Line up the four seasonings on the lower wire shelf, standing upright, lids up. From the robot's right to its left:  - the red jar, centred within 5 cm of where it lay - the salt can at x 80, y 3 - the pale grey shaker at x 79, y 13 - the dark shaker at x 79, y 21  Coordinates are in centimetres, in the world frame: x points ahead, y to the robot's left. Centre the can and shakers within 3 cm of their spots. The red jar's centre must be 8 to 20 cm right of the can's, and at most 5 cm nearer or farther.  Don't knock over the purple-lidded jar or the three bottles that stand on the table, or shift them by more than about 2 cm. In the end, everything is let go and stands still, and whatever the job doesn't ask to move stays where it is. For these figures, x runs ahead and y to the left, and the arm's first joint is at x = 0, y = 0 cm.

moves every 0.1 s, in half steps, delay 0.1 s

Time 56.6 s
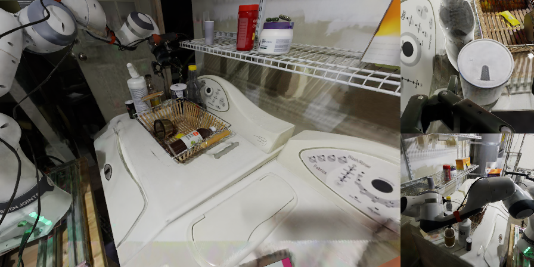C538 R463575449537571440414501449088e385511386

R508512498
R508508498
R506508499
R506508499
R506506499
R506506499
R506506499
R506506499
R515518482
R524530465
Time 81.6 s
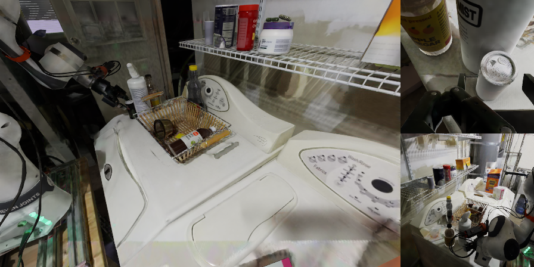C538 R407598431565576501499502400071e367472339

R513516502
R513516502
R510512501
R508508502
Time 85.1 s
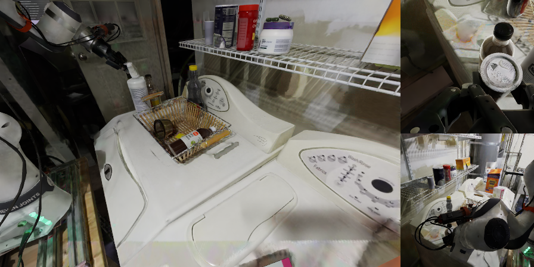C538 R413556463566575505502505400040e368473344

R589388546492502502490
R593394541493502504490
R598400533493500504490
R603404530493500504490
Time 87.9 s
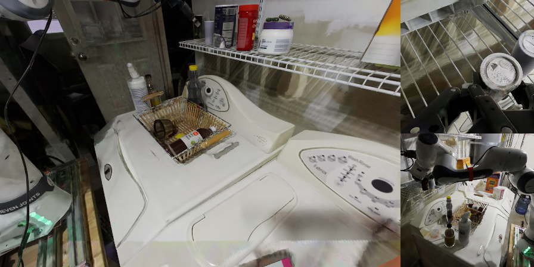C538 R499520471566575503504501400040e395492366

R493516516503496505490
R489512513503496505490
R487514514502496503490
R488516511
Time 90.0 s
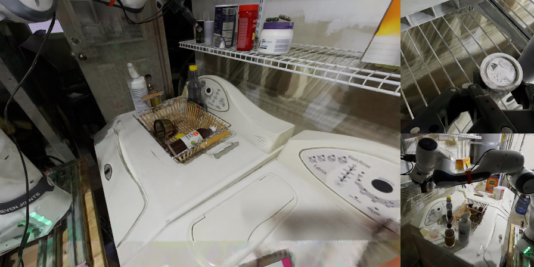C538 R500524474566575505506502400040e395493366

R489490502
R490490503
R492492502
R494494501
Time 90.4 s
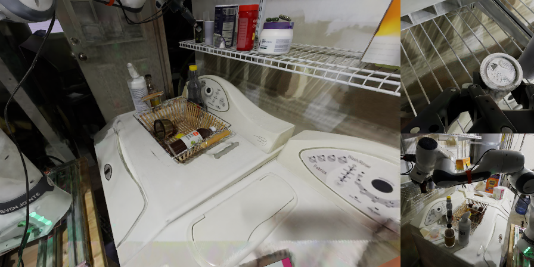C538 R499524474565576506506502400040e395493366

R496498498
R496500498
R498504497
R498506497
R498506497
R498506497
R498506497
R498506497
R498506497
R498506497
R498506497
R498506497
R498502501501504502490
R498500504505506501490
R498500504505506501521
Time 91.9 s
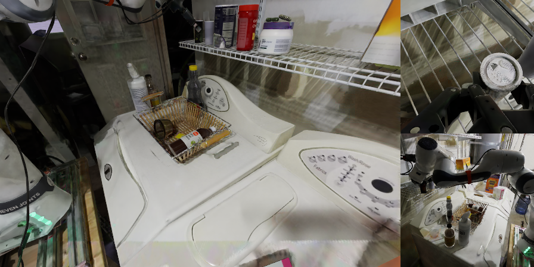C538 R498524474565576506505504400040e395493367

R498500504504504502521
R498500504501502502521
R498496504501500502514
R500490504502500499506
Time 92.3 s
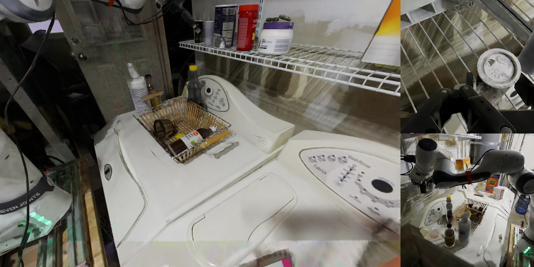C538 R498526474564576505503504400061e395493367

R502486503
R502484503
R502484503
R503482505
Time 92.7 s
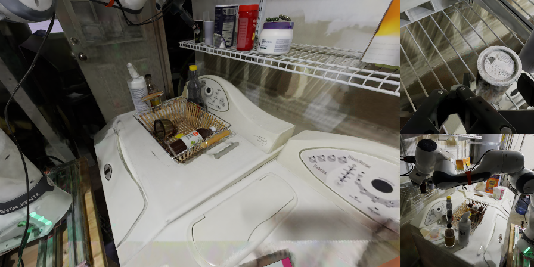C538 R498526474564577505503505400061e394492366

R503482505
R503482505
R505482504
R497474502
R488464503
R470446501
R454430497
R430414492
R411406487
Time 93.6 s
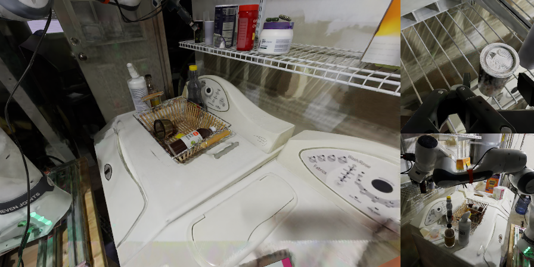C538 R492520475564576506504505400061e392490365

R419422484
R435444484
R456466484
R473480486
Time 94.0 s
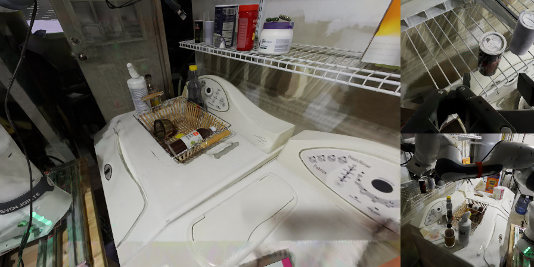C538 R481511474564577507504506400061e387486363

R481484488
R481482488
R480478489
R478476490
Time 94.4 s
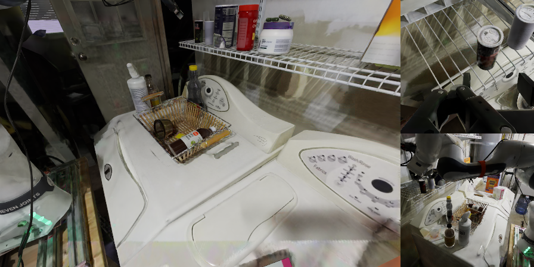C538 R479511474564577507503506400061e386485362

R482476489
R488478491
R494482490
R497482490
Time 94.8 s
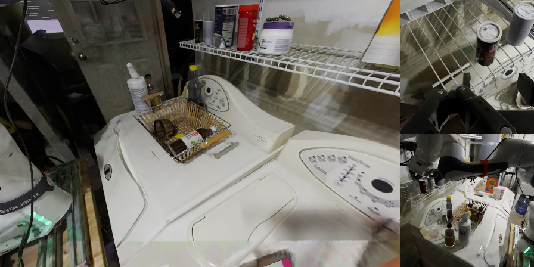C538 R477510474563577507503506400061e385484361

R498484492
R498482492
R498482492
R498482492
R498482492
R499482494
R499482494
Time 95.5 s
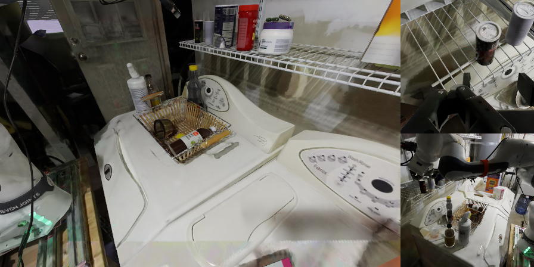C538 R477510473564577506503506400061e385484361

R499484494
R499488494
R500490496
R500492496
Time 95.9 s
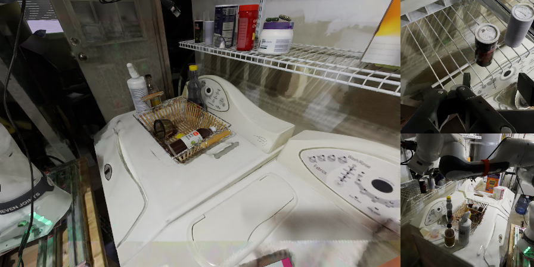C538 R476509473564576506503505400061e385484360

R501494497
R502494496
R502494496
R502494496
R502494496
R501496497
hold
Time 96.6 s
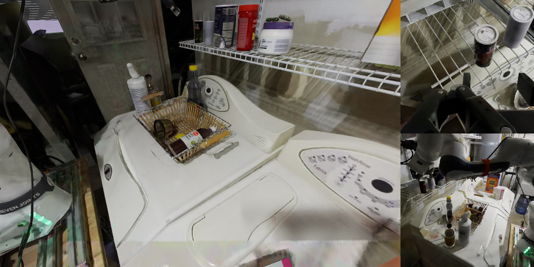C538 R476508473565576506503505400061e385484360

hold
hold
hold
hold
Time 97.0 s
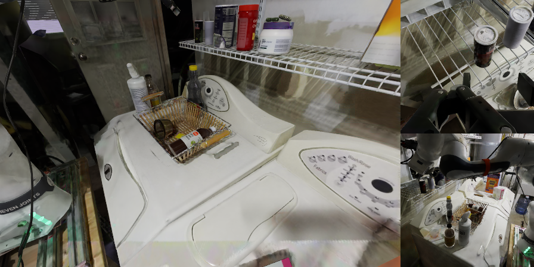C538 R476508473565576506503505400061e385484360

hold
hold
hold
hold
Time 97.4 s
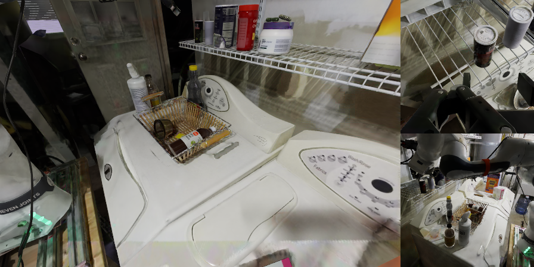C538 R476508473565576506503505400061e385484360

hold
hold
hold
hold
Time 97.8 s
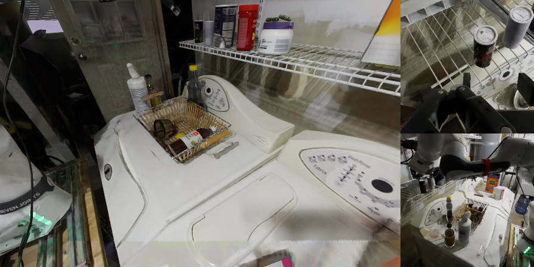C538 R476508473565576506503505400061e385484360

hold
hold
hold
hold
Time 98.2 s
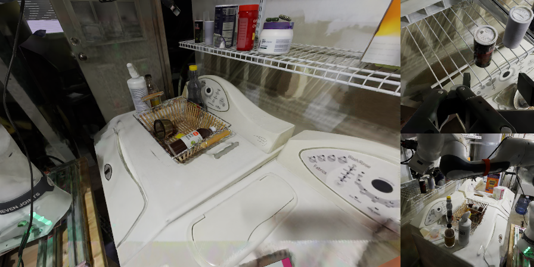C538 R476508473565576506503505400061e385484360

done
